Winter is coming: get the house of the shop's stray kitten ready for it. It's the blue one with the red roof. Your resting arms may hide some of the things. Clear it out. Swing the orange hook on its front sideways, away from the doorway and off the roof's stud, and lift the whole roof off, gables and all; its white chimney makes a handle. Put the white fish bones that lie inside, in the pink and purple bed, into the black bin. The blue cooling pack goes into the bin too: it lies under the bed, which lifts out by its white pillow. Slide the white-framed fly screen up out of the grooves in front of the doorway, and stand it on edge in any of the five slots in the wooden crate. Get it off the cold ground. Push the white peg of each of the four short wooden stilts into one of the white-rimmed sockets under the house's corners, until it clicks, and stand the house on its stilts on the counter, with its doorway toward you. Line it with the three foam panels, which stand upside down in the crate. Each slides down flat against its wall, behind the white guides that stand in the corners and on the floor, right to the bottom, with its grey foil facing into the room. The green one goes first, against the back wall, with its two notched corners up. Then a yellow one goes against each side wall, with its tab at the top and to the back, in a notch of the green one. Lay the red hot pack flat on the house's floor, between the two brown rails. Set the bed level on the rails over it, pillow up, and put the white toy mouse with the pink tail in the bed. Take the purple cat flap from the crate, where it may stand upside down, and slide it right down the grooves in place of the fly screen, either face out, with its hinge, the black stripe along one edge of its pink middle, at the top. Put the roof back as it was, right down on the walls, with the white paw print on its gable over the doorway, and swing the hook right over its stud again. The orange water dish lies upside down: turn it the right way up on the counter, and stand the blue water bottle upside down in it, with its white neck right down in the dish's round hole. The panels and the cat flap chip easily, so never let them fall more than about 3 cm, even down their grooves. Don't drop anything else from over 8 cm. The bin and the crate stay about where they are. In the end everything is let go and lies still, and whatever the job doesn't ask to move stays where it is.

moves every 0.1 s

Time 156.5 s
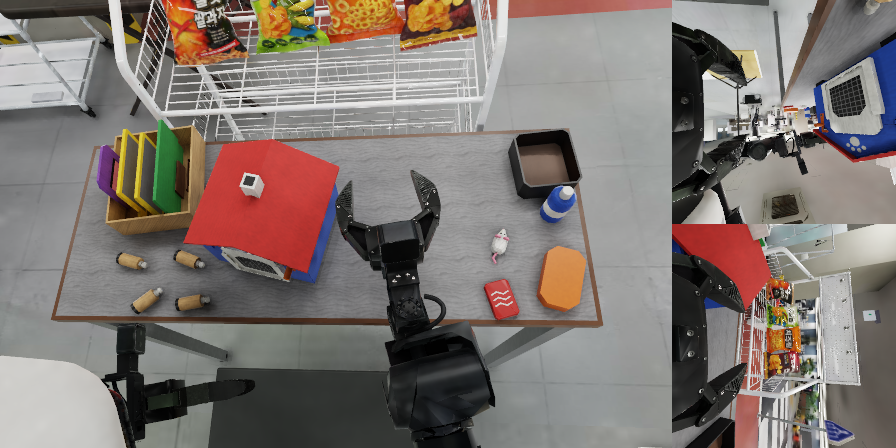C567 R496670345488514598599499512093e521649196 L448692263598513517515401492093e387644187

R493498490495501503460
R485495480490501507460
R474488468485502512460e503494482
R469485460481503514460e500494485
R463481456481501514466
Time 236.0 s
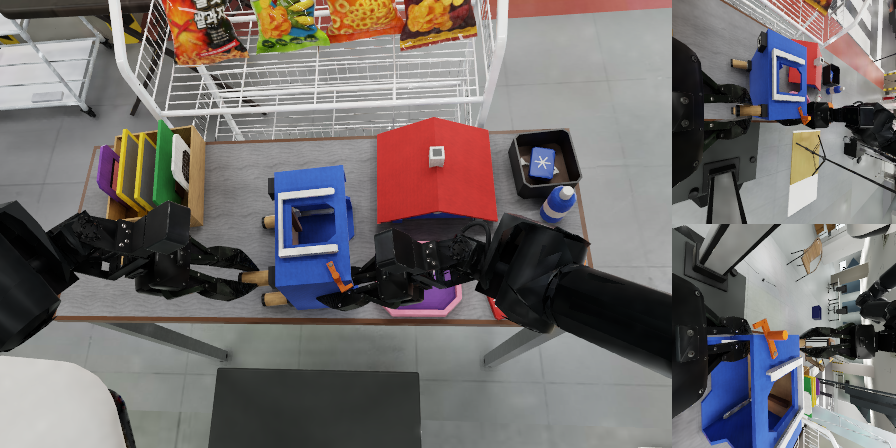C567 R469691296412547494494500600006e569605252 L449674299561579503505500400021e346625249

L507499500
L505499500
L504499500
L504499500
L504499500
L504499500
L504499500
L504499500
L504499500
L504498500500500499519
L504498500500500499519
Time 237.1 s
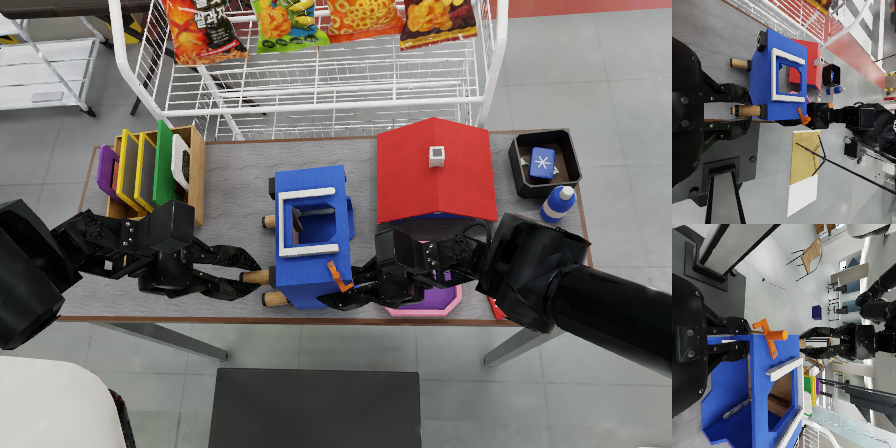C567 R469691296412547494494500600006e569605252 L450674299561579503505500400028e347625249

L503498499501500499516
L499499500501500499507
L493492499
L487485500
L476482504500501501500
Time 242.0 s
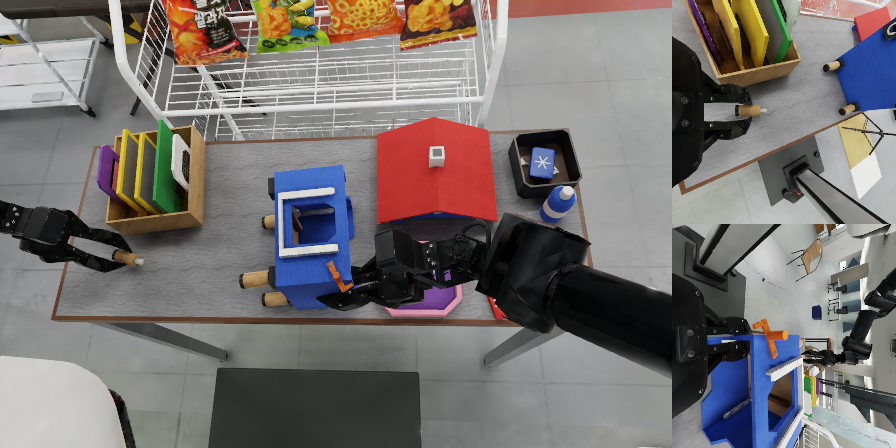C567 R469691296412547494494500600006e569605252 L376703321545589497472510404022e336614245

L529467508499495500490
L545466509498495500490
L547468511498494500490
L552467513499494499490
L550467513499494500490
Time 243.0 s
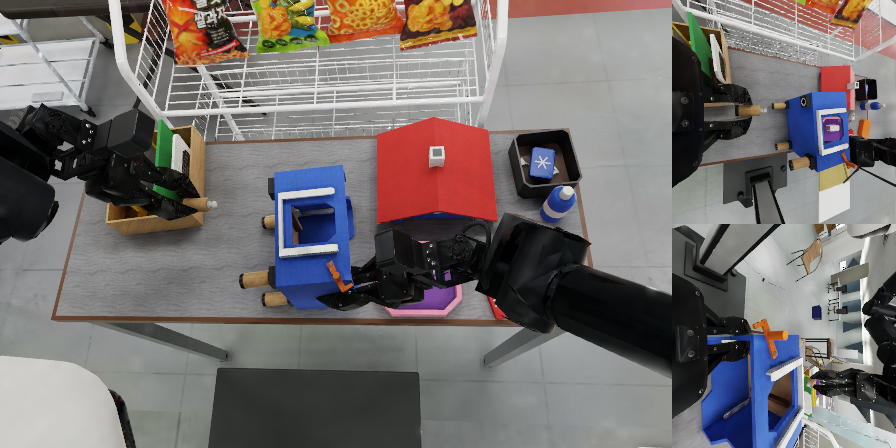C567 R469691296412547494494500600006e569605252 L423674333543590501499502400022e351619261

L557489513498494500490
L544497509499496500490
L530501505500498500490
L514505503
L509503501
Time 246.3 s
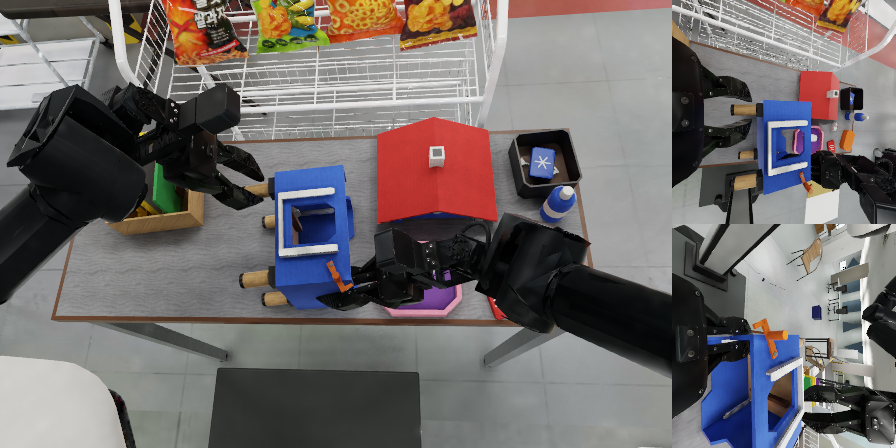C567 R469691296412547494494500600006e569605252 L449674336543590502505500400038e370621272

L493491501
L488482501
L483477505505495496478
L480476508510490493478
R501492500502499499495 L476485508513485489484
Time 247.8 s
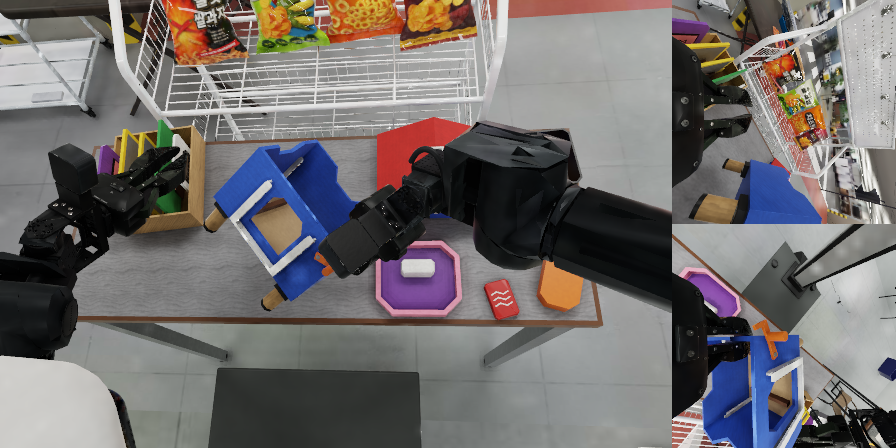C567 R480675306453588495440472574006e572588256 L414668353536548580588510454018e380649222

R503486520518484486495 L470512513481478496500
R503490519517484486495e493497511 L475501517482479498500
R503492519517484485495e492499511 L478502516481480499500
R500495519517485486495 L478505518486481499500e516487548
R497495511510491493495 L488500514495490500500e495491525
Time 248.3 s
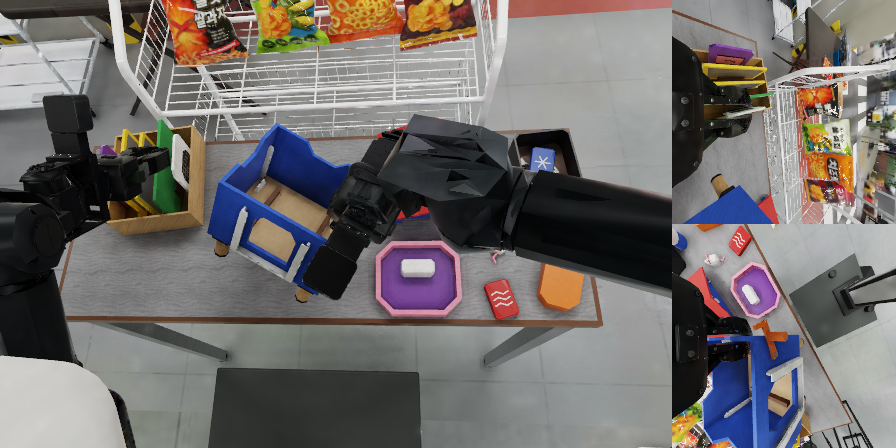C567 R483673315477597513415474546006e568586262 L403673359511571570599498486018e390646244

R496496502502497499495 L492496502492497500500
R498496502 L494498499493499501500
R500497510508493494495 L482500503485490501500e468475540
R501501518515487487495 L476502506481485502500e480470547
R497504517516484486495 L475502507479483502500e494468551
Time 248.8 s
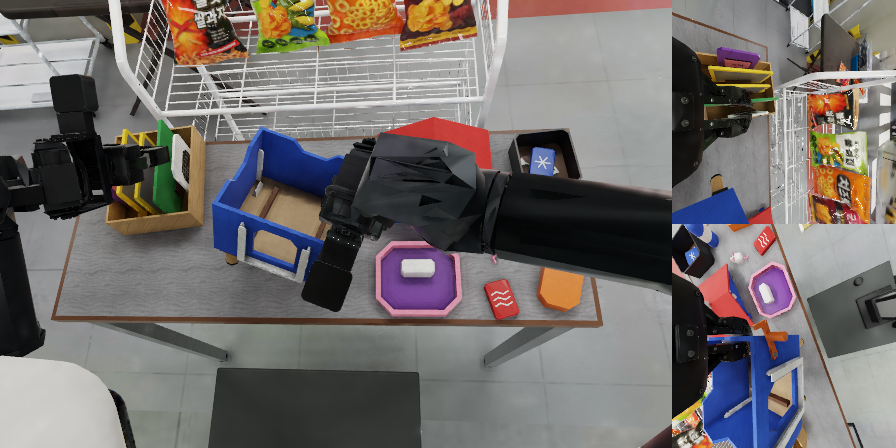C567 R484674319487596523408479534006e565586265 L401675360505579561600498494018e381641253

R497508515516484486495 L478499507483486501500e498472542
R497510514516485485495 L484498506487490501500e499478531
R496512511512487487495 L493498505495496500500
R496514509510489490495 L497499501
R499513507506494495495 L497501500
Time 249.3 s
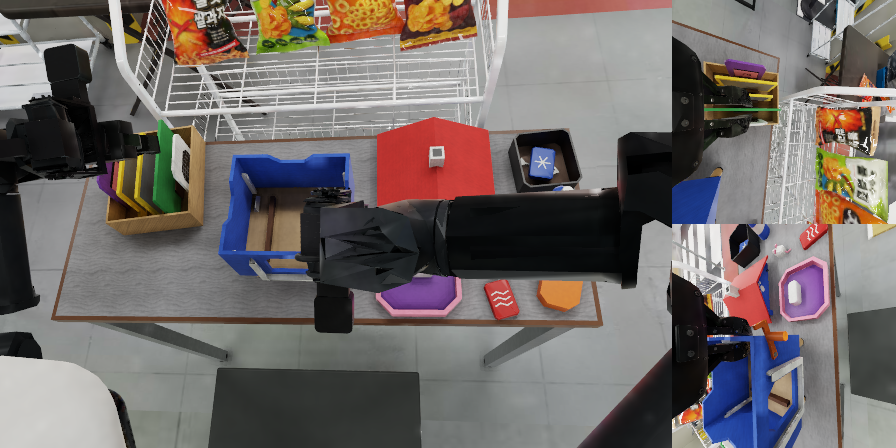C567 R483680327501588547400499505006e558588272 L396675362497588547600500507018e381633264

R499512501 L497501500e482497498
R499505502 L497501500e478496498
R499502502 L495503498
R499500502 L498502499
L497501499e494498500
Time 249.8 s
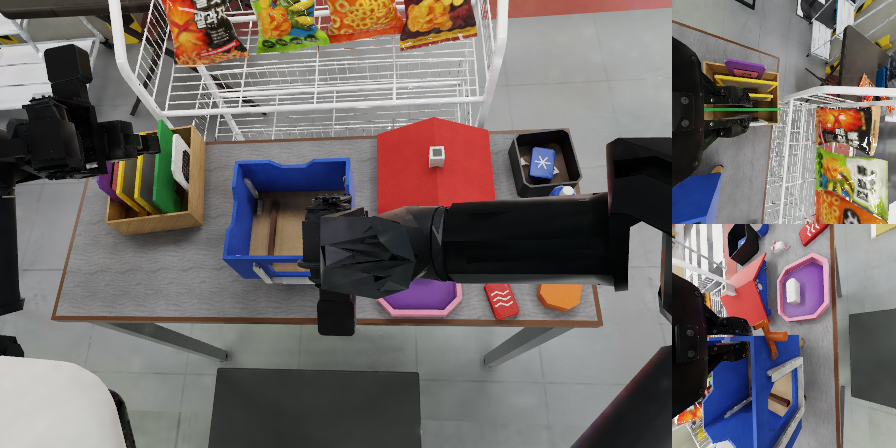C567 R483683327502588547400500504006e557590273 L396675362497588547600500507018e376632264

R499500501500500500521 L497500500e490497499
R499500500500500500521 L496501500
R499500500500500500517 L497500500
R499499501500500500507 L498500500
R499499501 L497501500
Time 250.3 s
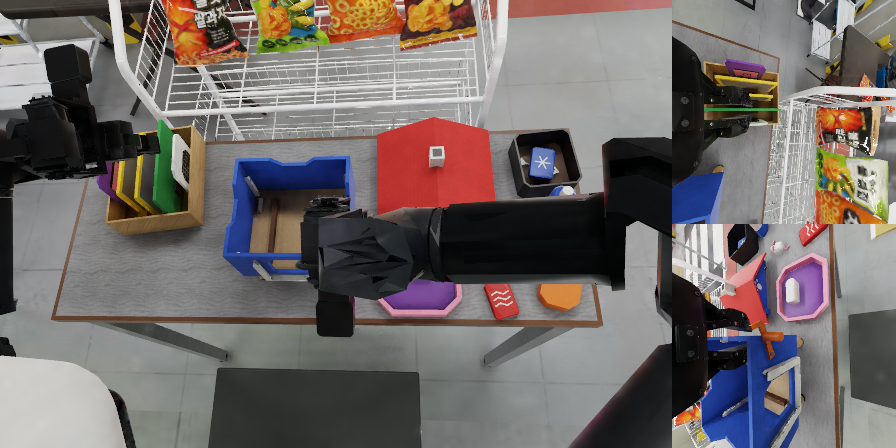C567 R483684327502588547400500504025e557590273 L396675362497588547600500507018e373631263

R500499502 L497501500e494498500
R500499502 L497500500
L497500500
L498500500
L497500500
L497500500
R499498501 L497500500
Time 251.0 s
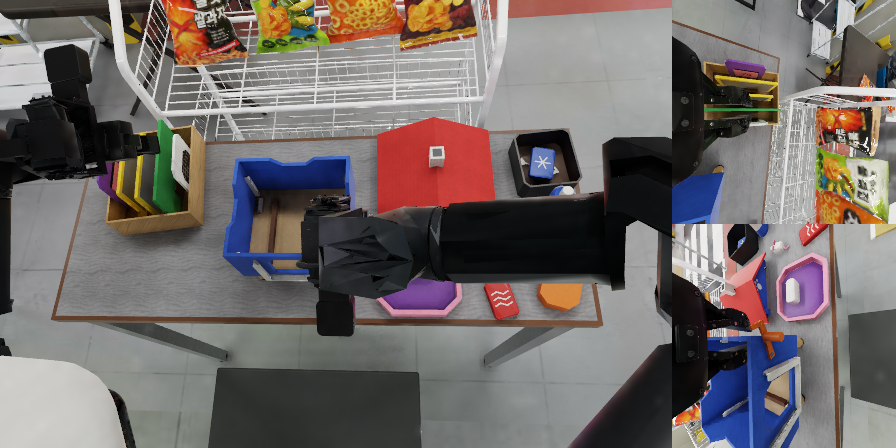C567 R483684327502588547400500504026e557590273 L396675362497588547600500507018e372631263

L498500500
hold
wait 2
R500493500 L498506500
R500487500 L498512501
R500478501 L499518499
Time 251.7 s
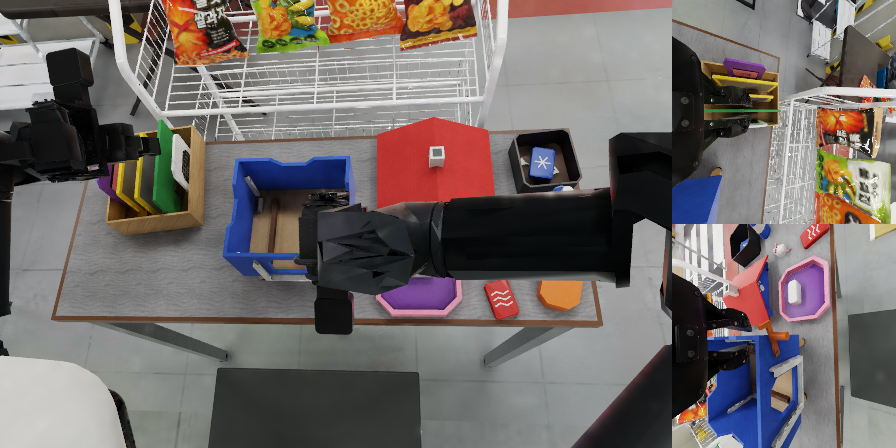C567 R483680327502588547400500504026e557588273 L395678362497588547600500508018e371631263

R500473501 L499522499e485498495
R499469502 L499520498e483496496
R499469501 L497518497
R499474501 L500512498
R500479501 L499508498
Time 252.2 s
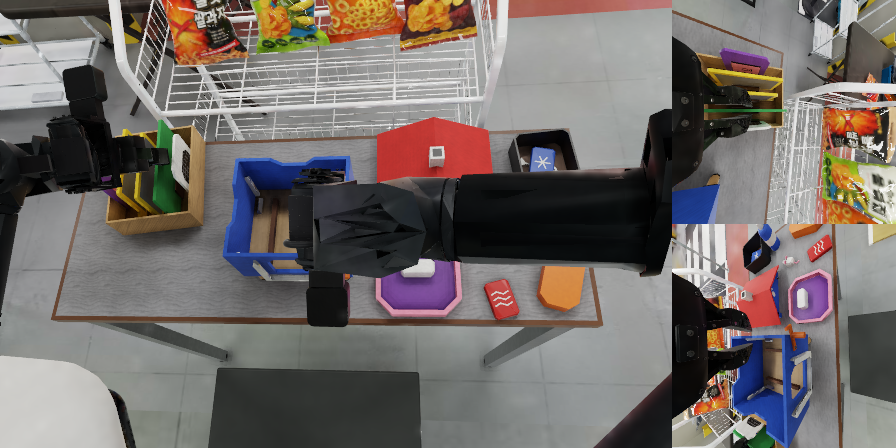C567 R483667327502588547400500504026e560582272 L395686362497588547600500507018e367631261

R500486501 L499504500
R500491501 L499503500
R500496500 L499502500500499500482
L499501500500499500482
L500501499499500500489e495497501
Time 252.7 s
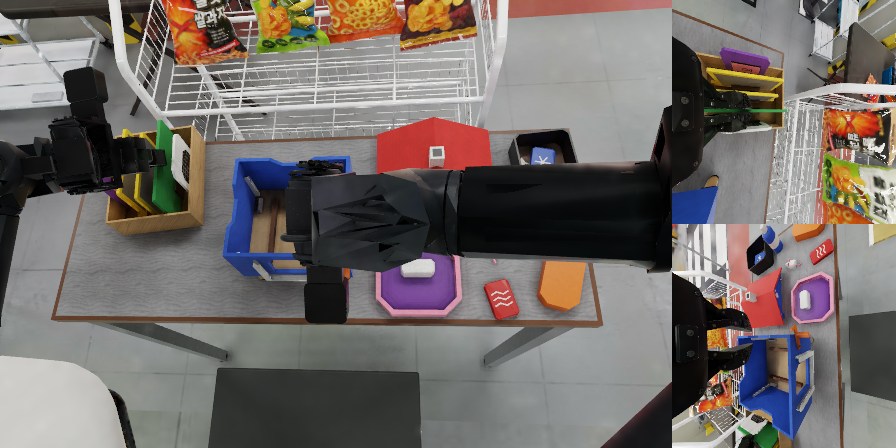C567 R483663327502588547400500504026e560581271 L395686362496588547600500508006e367631261

L500501500499500500495e495497501
L499501500500500500495
L499501500500500500495
hold
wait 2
R494497498499498507500 L499489499
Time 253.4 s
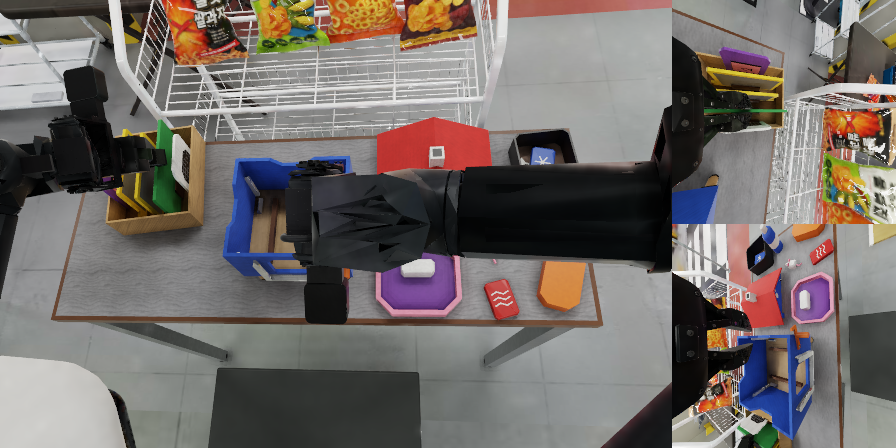C567 R482663327500588547400498503026e561581270 L395686362496589546600500508006e366630262

R488493496498497514500 L500477499
R483487496498497521500 L500459503
R477483494497496526500 L501449503
R477483493496496527500 L502444504501501493495
R477483493496496527500 L504445503500503487495e476473512
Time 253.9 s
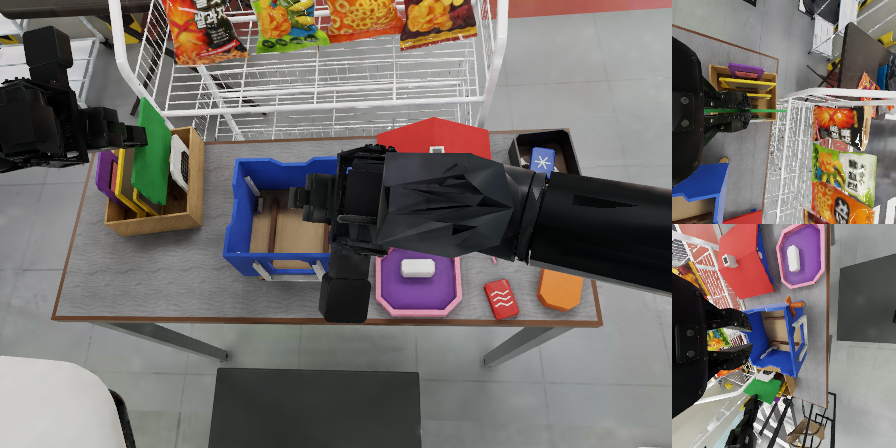C567 R470655323458581540411455497026e571581259 L396664361503589545600493506006e365625266

R479484494496496527500 L499445502498504480495e464465510
R479485494496496527500 L497446500496506476495
R479486494496496527500 L498448499496505473495
R479487494496496527500 L500447499496505472495
R480487494495496527500 L502456494496506472495e476467502
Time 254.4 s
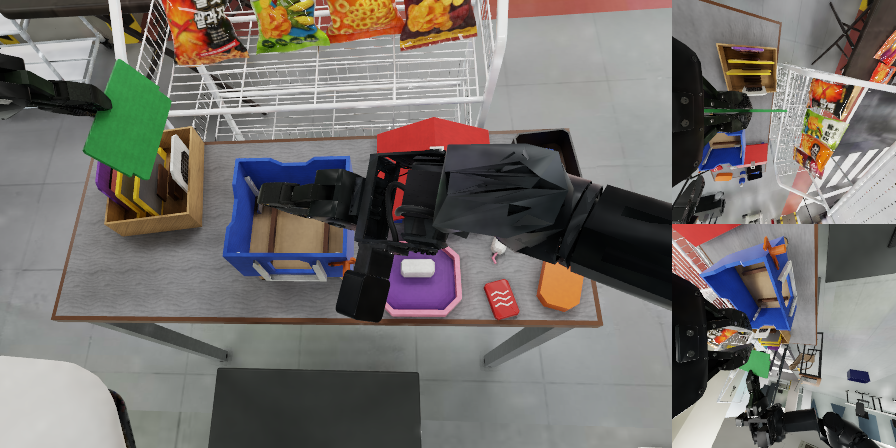C567 R457645319418550529446416494026e574585252 L399637359551578536585447497006e352610270

R480488494495496527500e496519502 L505463489496505472495e479473499
R478489494496496527500e492523507 L505480480494505474495
R477489493495496527500 L513489474495506473495
R481492494496496522500 L517502467494506472495
R485494496497497517500 L520509462494506471495e488516478
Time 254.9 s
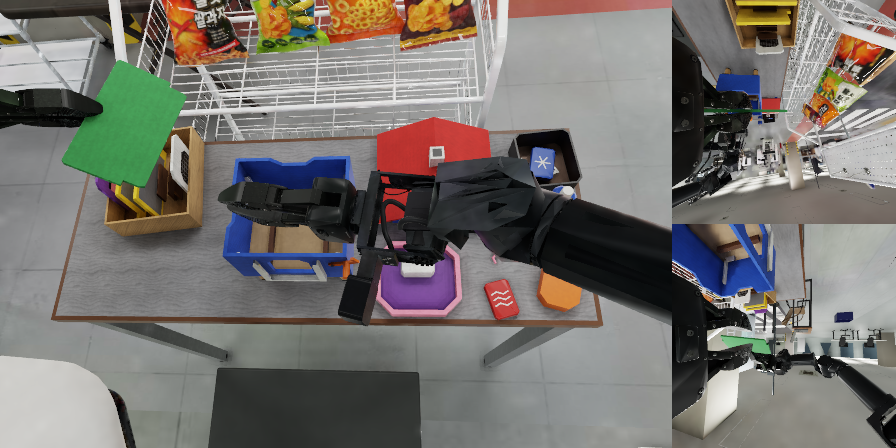C567 R445636315402508519491400498026e570594256 L406628346587544523547412495006e347609266

R491498497497498511500 L522516457494507472495e481512472
R494500498498499507500 L521519451495507471495e483514469
R498501500499500503500 L522520450494508471495e489518471
R499503500 L521521451494507472495e495521474
R500502501 L514516462495505479495e498517480
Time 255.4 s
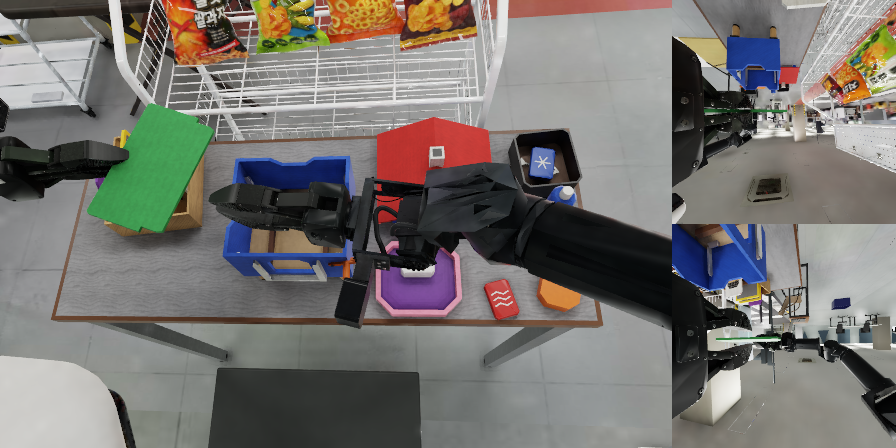C567 R443635314402500518500400500026e568597259 L415633330599508513508400498006e342614256

L509513473496504486495e499512486
L504508489498502496495
L502500498
hold
hold
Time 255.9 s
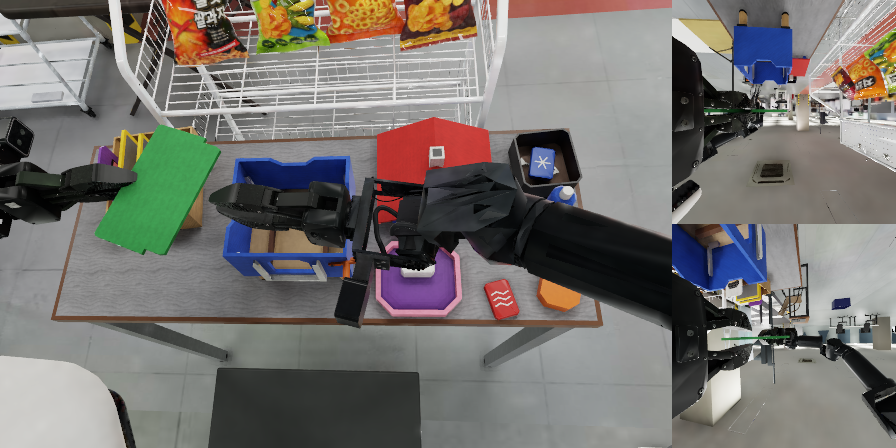C567 R443635315402500518500400500026e567597259 L417635325599500510500400500006e342617253

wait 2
R495500500
R490499501
R484498501
R481498502
R482497502
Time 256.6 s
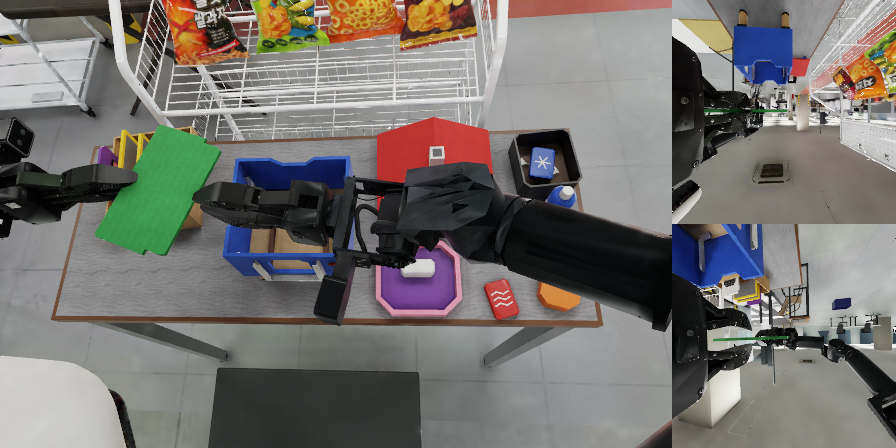C567 R437635316402500518500400501026e565599262 L417635325599500510500400500006e342617253

R486498502
R492499502
R495499501
R498499501
R499499501
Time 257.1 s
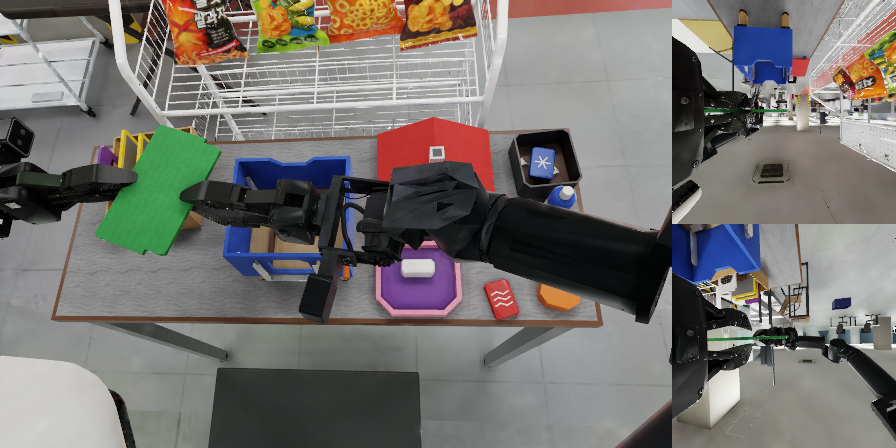C567 R433635316402500518500400500026e563599264 L417635325599500510500400500006e342617253

R499499500500500501474
R499499500500500501474
R499499501500500500483
R500499501500500500495
R500499501500500500495
R500499501500500500495
L500500500500500499514
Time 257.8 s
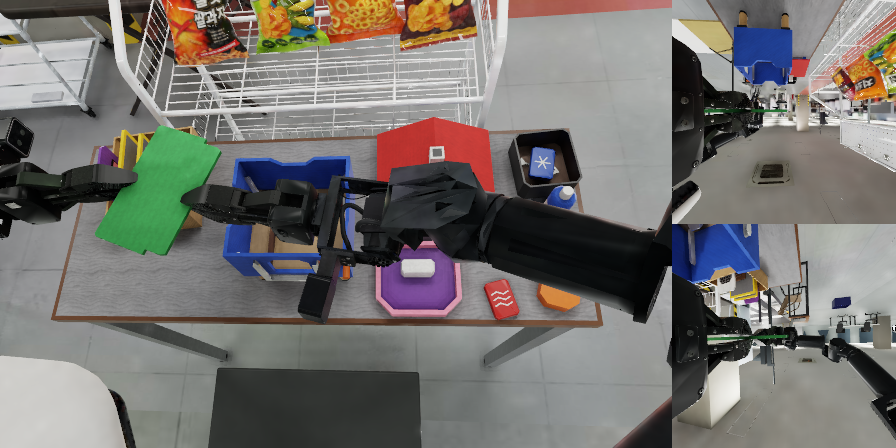C567 R433635316402500518501400501006e563600264 L417636325599500510500400500006e342616253

L499500500500500499513
L499500500500500500510
Le491489499
L488500500e487484499
L478503496
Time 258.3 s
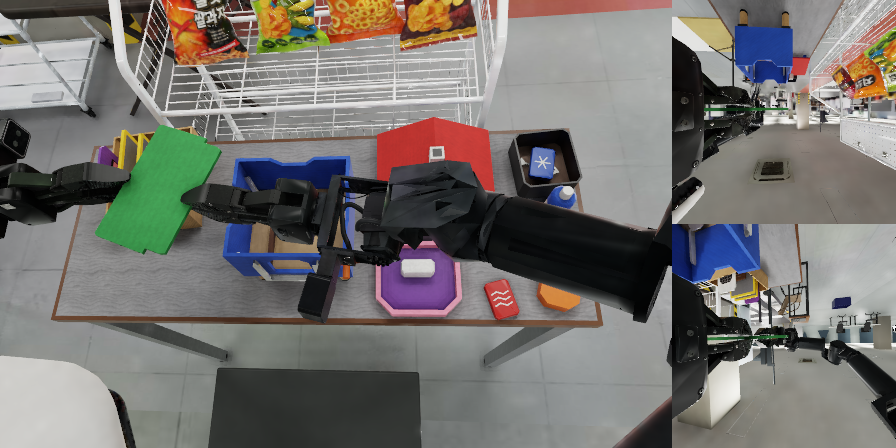C567 R433635316402500518500400501006e563599264 L414635324600499510499400500017e339612253

R503500504495503497495 L473509504501498508500
R507500508490507494495 L472513510503496514500
R511498511485511490495 L477518518504494522500e483475496
R513499513481513488495 L484523522505494527500e483474496
R513496513481513488495 L487525520504495528500
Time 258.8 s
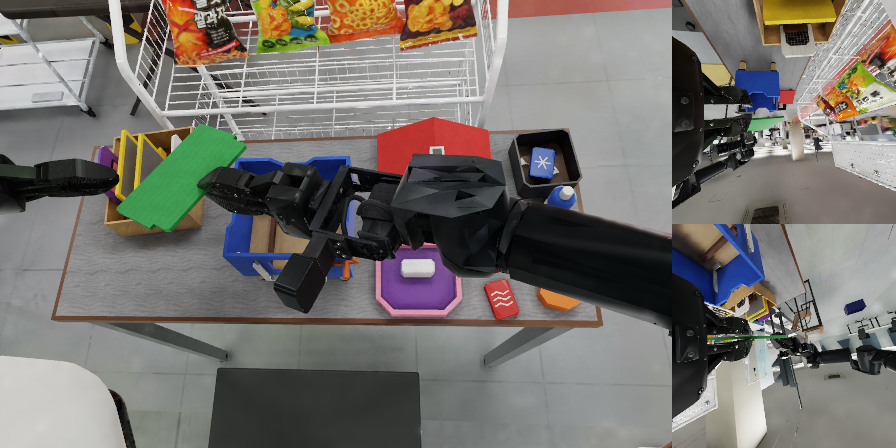C567 R438637323408524532486405529006e567595260 L403645332592533519534406496017e333604251

R513496513481514488495 L488525521505494528500
R513495513481514488495 L488523521505494528500
R513495513480513487495 L488524520504494528500
R513495515481513487495 L488523521505494527500
R511493516482514487495 L489523521505495527500
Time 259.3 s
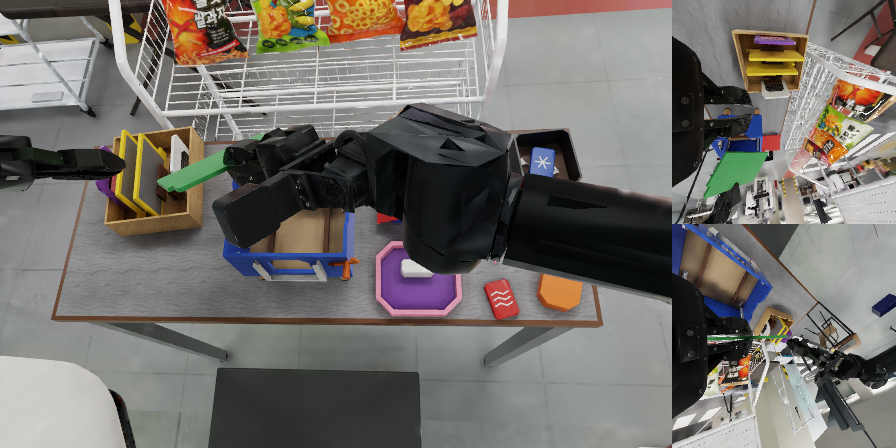C567 R447638331429559538478430568006e566587264 L395659344560573534578437497017e331600251

R512495516481514487495 L489523521505495528500
R512494516481513487495e474488529 L491523521505494527500
R514495520481515487495e469488531 L492523521505494527500
R513496520481515488495 L492524521504495528500
R514498520481515487495 L495519518504496523500
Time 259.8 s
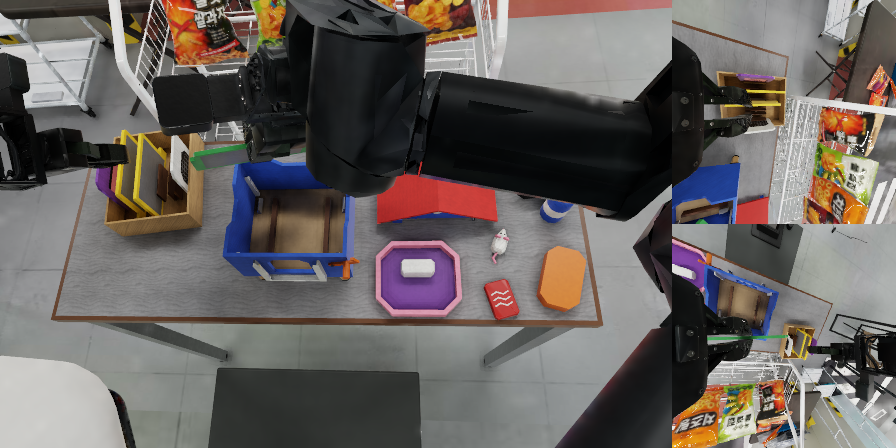C567 R454639337456587524486467594006e551579279 L388672356512589544599484505017e337604258

R515499521480515487495 L497514515503497518500
R515502520480515487495 L496510510502498512500
R517505521481516486495 L499506507502499506500
R512509514487511490495 L497503504501499503500
R509511511495506495495
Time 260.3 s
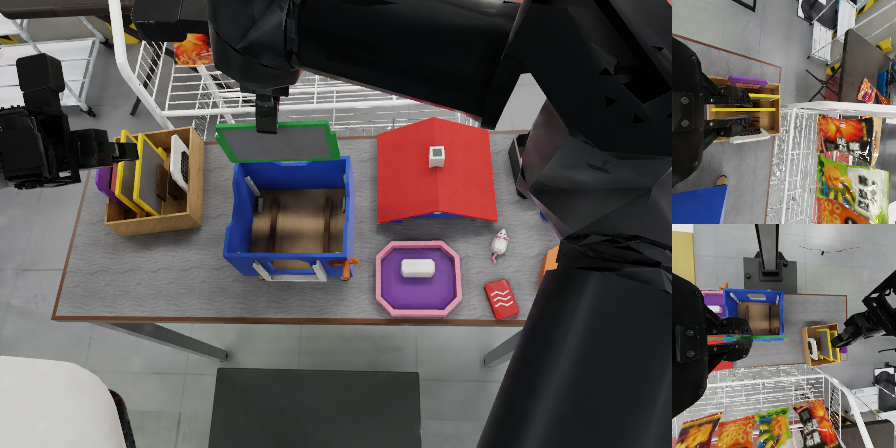C567 R459640344477597503503498600006e530569289 L387675359498588547600499507017e342607262

R506511505498503498495
R502509501
R501505500
R501503500
R501502500
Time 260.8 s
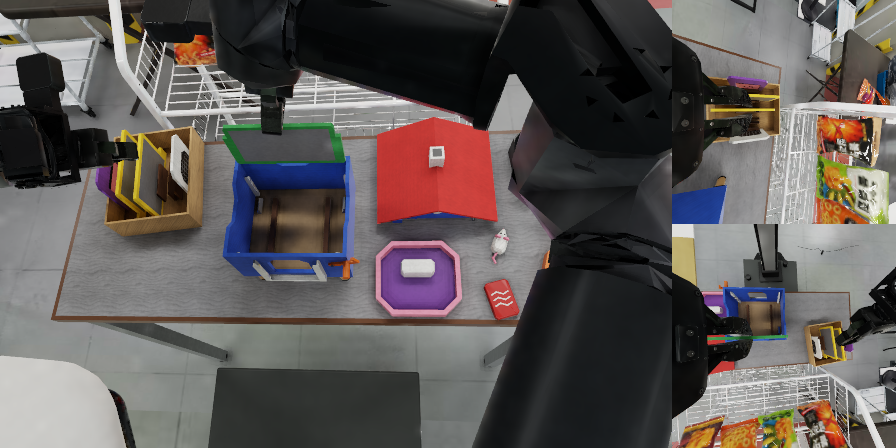C567 R460643345479598501506500600006e529570289 L386675359497588547600499507017e342607262

R501502500
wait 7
R499500499
R497500497500499499495
R497502498
R498505499
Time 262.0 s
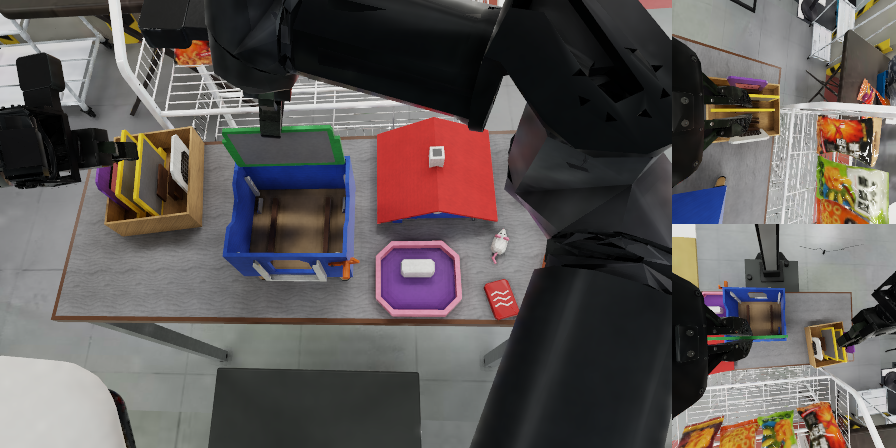C567 R460644345480598501505500600006e528571289 L386675359497588547600499507017e342607262

R500507500
R499508500
R499504500
R500504500
R500505500
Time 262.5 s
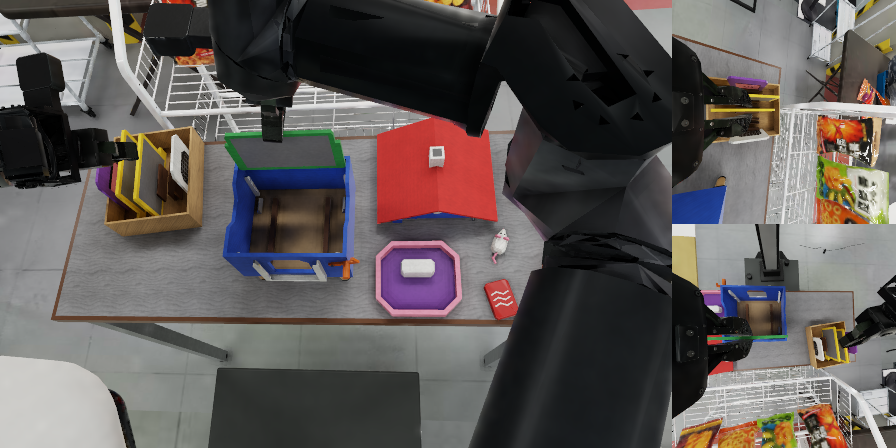C567 R460647345480598501505500600006e528572289 L386675359497588547600499507017e342607262

R500504500
R500504502
R500505504
R500504503
R500504503
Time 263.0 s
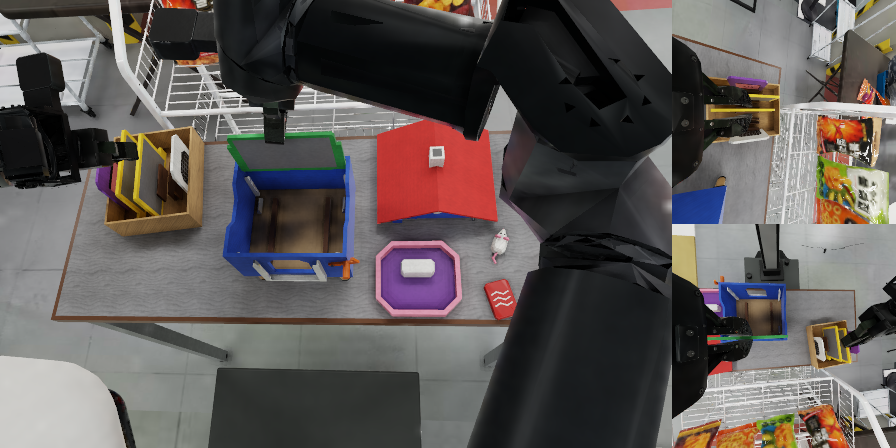C567 R460649345480598501505500600006e528573290 L386675359497588547600499507017e342607262

R500504505
R500504503
R500504501
R500506501
R500505501
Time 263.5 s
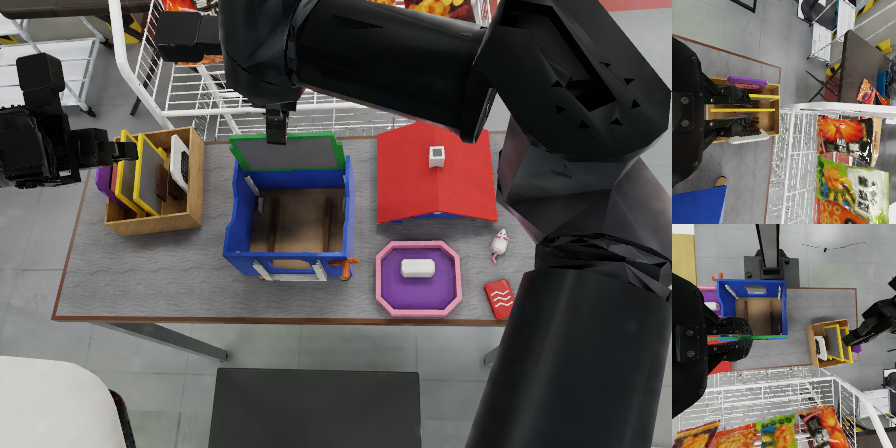C567 R460652346480598501505500600006e527575290 L386675359497588547600500507017e342607262

R500505500
R499506501
R499505500
R500505500
R500506501
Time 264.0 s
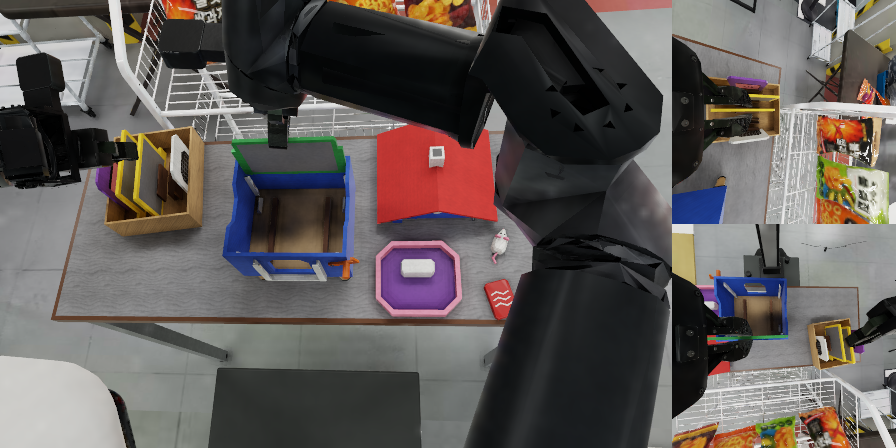C567 R460655346480598501505500600006e527576290 L386675359497588547600500507017e342607262

R500505501
R500506501
R500506501
R500505500
R500505500
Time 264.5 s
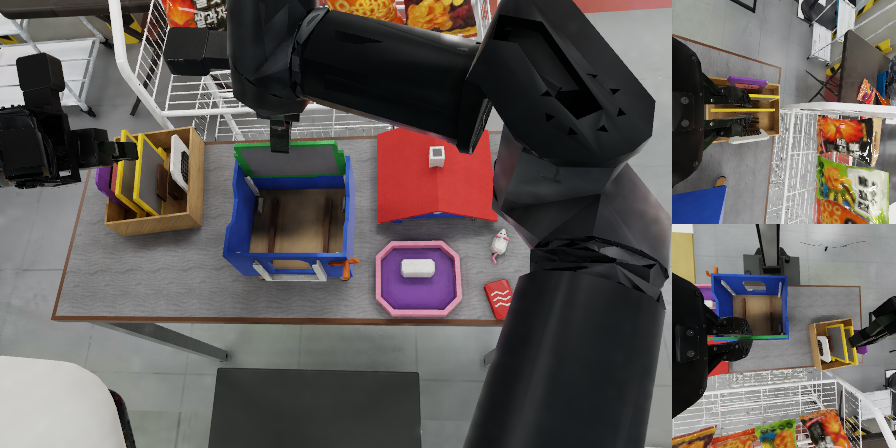C567 R460657346480598501505500600006e527578290 L386675359497588547600500507017e342607262

R500506501
R500505501
R500505501
R499506500
R499506500
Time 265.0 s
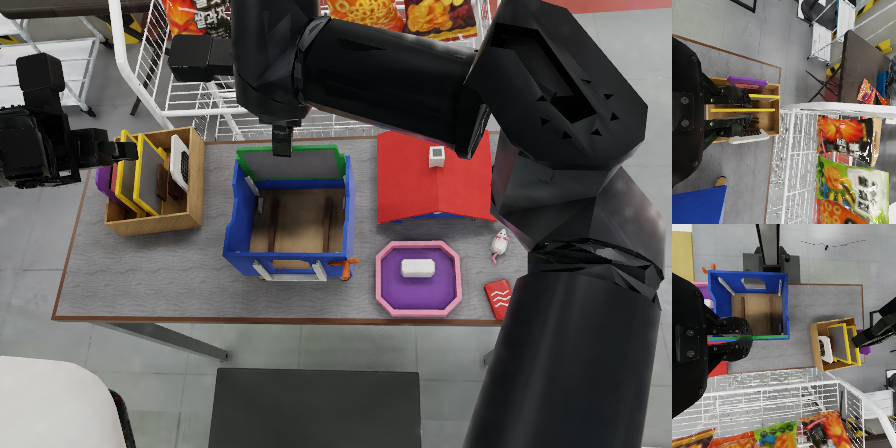C567 R460660346480598501505500600006e527580290 L386675359497588547600500507017e342607262

R500506500
R500507500
R500506500
R500506500
R500507501
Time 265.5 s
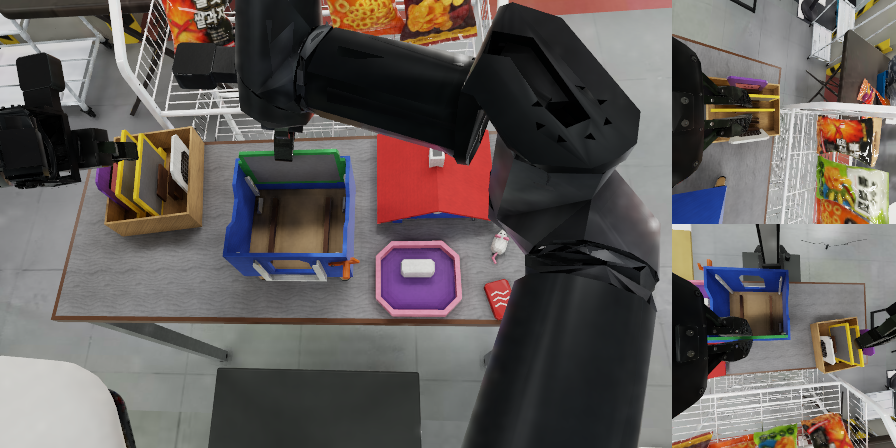C567 R460664346480598501505500600006e527581290 L386675359497588547600500507017e342607262

R500506500
R500506500
R500506500
R500506500
R499506500
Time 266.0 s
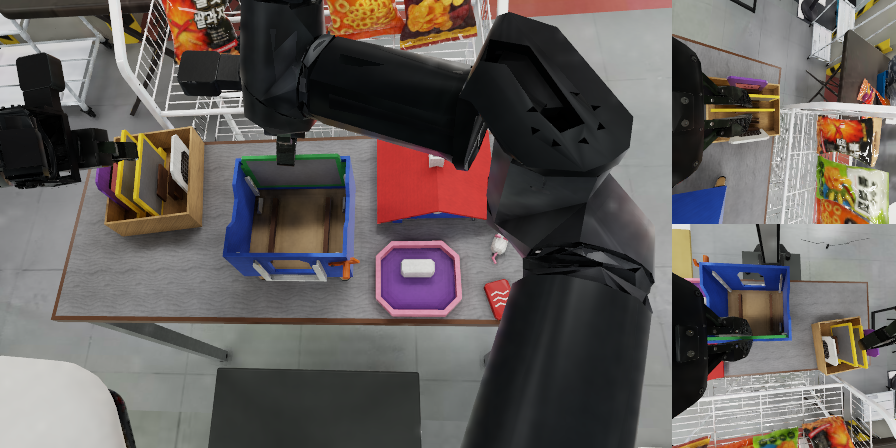C567 R460667346480598501505500600006e527583290 L386675359497588547600500507017e342607262

R499507500
R500506500
R500506500
R500506500
R500506500
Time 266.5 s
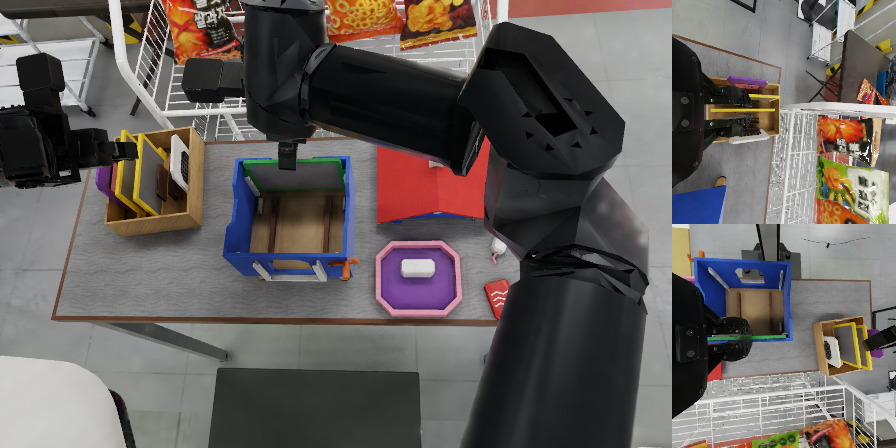C567 R460670346480598501505500600006e527585290 L386675359497588547600500507017e342607262

R500503500
hold
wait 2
R499500500500500500514 L499505499
R499499500500500500514 L499511498500499501500
R500499500500500500511 L499519497
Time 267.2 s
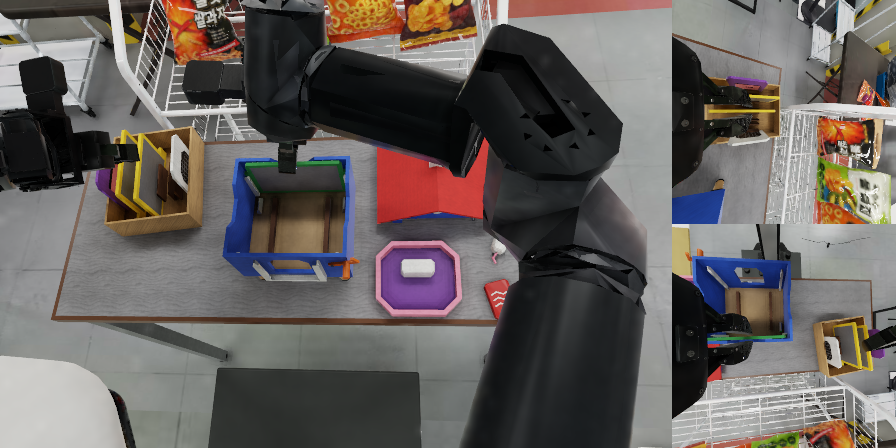C567 R460670346480598501505500600016e527585290 L386678359496588548600500508017e342608262

R500499501500500500505 L500523497
R500491501 L500520498
R500483500 L500516498
R500477501 L501511499
R500476501 L500507499
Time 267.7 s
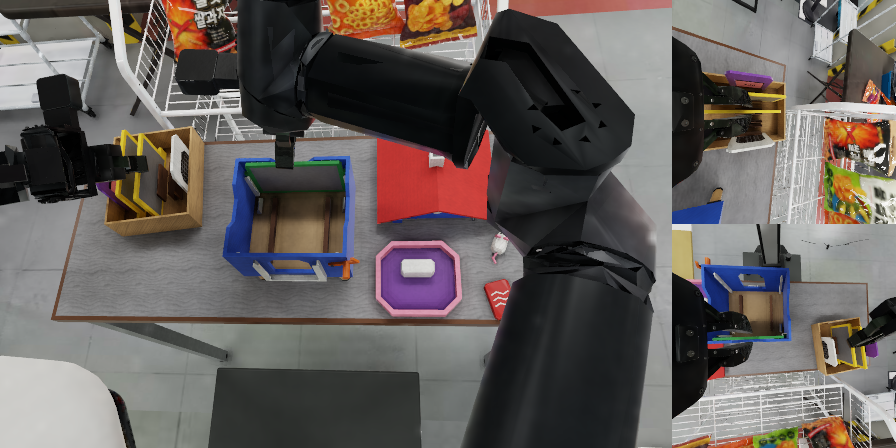C567 R460664346480598501505500600018e527582290 L386686359496588547600501508017e343610261

R500482501 L501504500
R499488501 L500502500
R500494500 L501502499499500499483
R500497500 L501501500500500499483
L501500500500500500489
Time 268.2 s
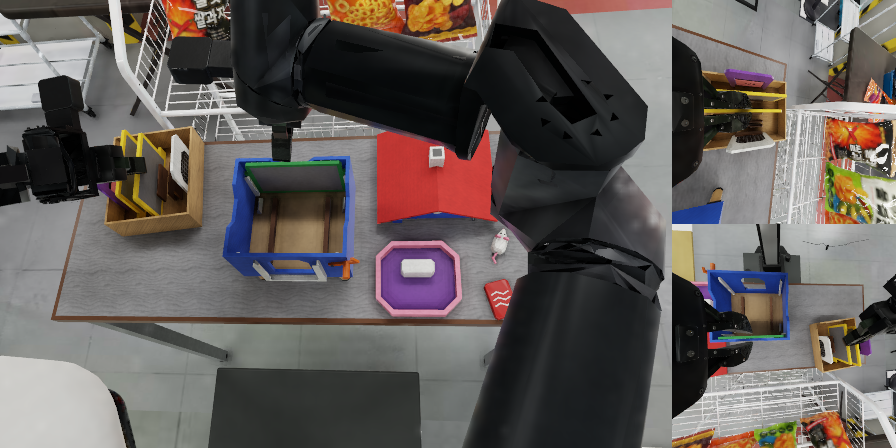C567 R460660346480598502505499600018e528580290 L386686359496588547600500508006e343610261

L500500500500500500495
L500500500500500500495
L500500500500500500495
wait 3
R498497496505497502508 L500488500
R495494491511495505508 L500476500
R491491482517492507506 L499459503
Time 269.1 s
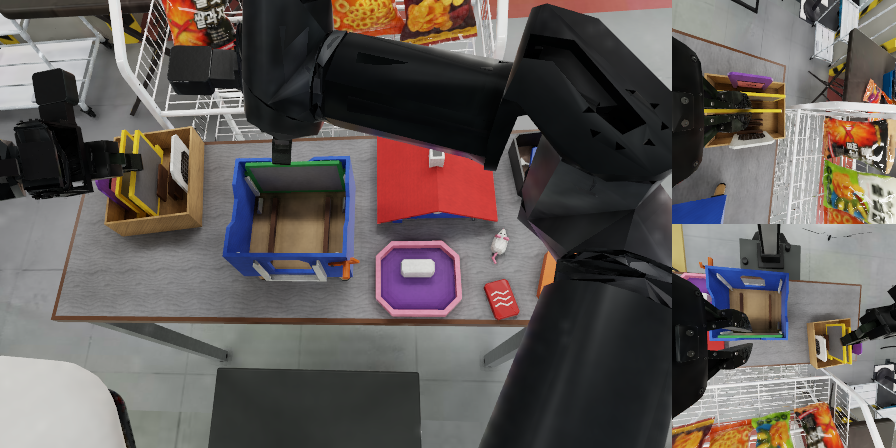C567 R460658346477597509502491600024e533580288 L386683358496589546600501508006e343609262

R488489477522489508500 L499449503
R486488473523488509500 L500448500500501493495
R486489473522488509500 L501452496499503487495
R486489473522488509500 L498459491498504480495
R487489473523488509500 L502464487497505474495
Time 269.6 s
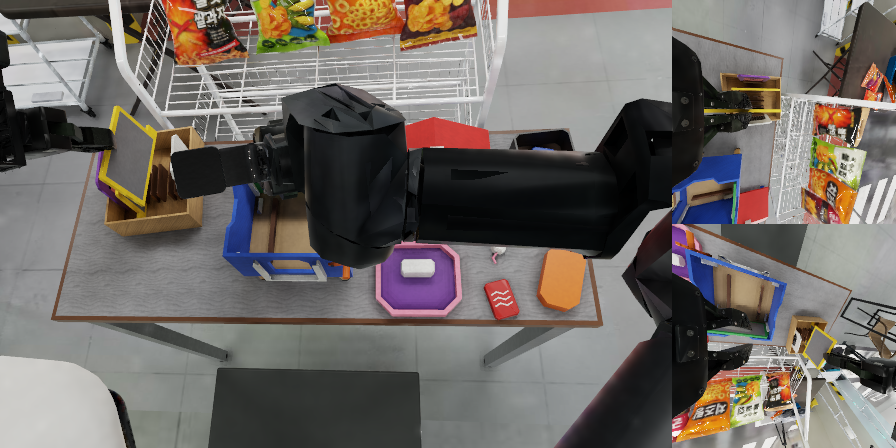C567 R453650336455577546489444582026e555589274 L389658354521588542597476501006e336600259

R488491471522489509500 L502472483496504473495e485493481
R488493470521489509500 L509477480496505473495e489499484
R488493471521489508500 L514482478495505472495
R490495471521489508500 L515484478495505472495
R490495471521489508500e517512472 L518487477495505472495
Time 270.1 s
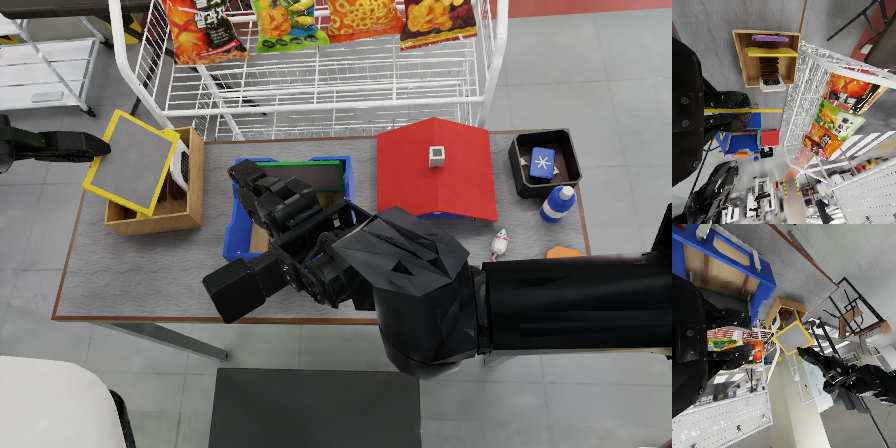C567 R447641326436545562488414550026e567593261 L396647344563570532575434495006e331599252

R491498472520489508500 L520488476495505473495
R490498472520489508500 L521489476495506473495
R493498476521491507500 L523489475495506472495
R494499480517492506500 L523490476495506472495
R495502483513493505500 L523490475495506472495
